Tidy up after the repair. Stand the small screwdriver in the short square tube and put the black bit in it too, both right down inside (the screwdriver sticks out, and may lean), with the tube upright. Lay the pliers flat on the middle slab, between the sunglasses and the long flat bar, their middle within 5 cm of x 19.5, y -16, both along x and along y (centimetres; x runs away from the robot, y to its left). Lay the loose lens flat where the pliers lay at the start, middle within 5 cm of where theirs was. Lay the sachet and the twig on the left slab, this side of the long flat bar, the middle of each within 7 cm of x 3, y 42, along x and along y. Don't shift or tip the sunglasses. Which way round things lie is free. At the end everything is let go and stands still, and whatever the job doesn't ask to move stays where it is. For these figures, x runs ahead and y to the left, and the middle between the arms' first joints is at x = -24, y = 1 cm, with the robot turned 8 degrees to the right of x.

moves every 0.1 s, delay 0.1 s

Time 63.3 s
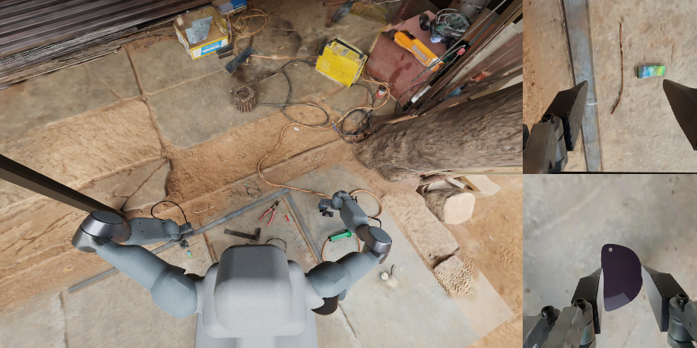C566 R610880348498600499512501599032e618745280 L396850301500600500542500409059e369690284

R504507498499500499514
R504502499499500500513
R501501500500500500511
hold
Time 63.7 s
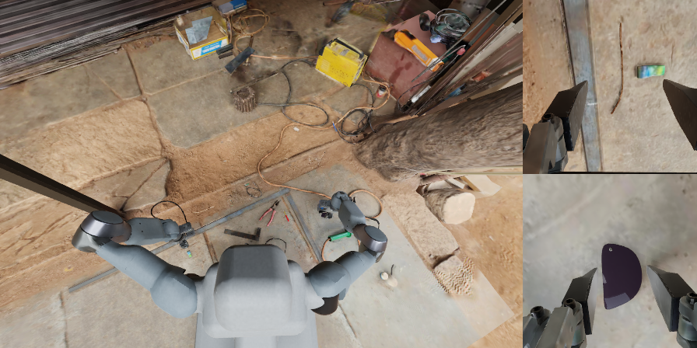C566 R611882348499600498512502599043e616747281 L396850301500600500542500409059e369690284

hold
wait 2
R500482500
R500465500
R499473503
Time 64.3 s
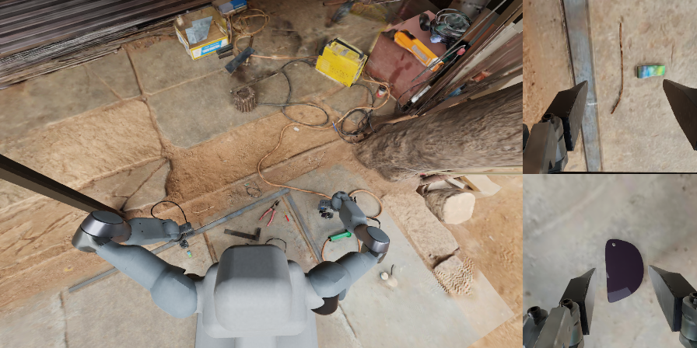C566 R612876347500600498513502599043e618745279 L396850301500600500542500409059e369690284

R495491504
R495500500
hold
hold
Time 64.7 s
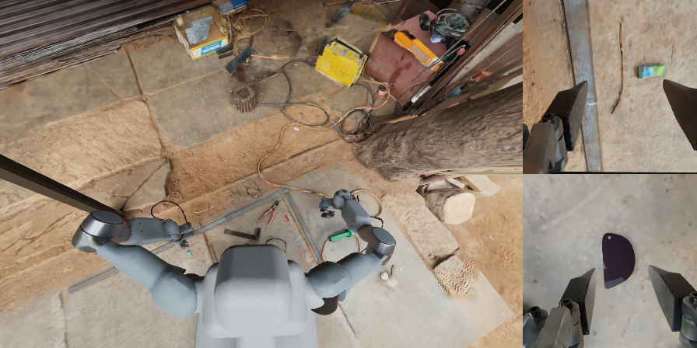C566 R611874348499600499512501599043e620742278 L396850301500600500542500409059e369690284

hold
hold
R486500499499506500476
R472500499499512499476
R460500500499513500483
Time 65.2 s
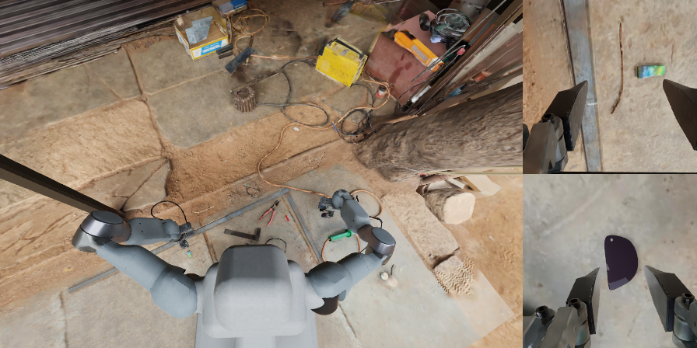C566 R607873347501600498522502598024e620743278 L396850301500600500542500409059e369690284

R459500500500514500495
R472500501500510500500
R471500500500509500500
R468499500500513499500
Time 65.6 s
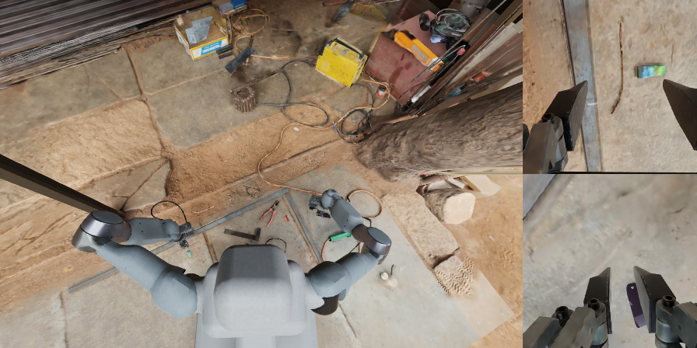C566 R595873347501600497539502592020e617745280 L396850301500600500542500409059e369690284

R470500500500509500500
R475499500500510500500
R485500501500508499500
R487498500499510495500e487444561
